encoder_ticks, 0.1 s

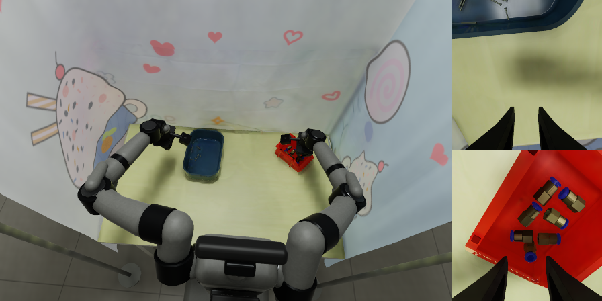R joints -50 36 -50 -67 -19 21 -72, 547 -278 75, 1 1 -100, 100 -9 1, 36. L joints -53 61 -53 -95 -13 13 -75, 478 309 153, 1 0 -100, -99 13 -1, 22. Camera -100 34 1182, 49 2 -87, 8 -100 2
1482,2459,1479,1290,1830,2282,1232,36,1450,2738,1444,971,1900,2199,1193,22

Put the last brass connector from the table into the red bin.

1442,2497,1461,1240,1861,2311,1188,35,1450,2738,1444,971,1900,2199,1193,21
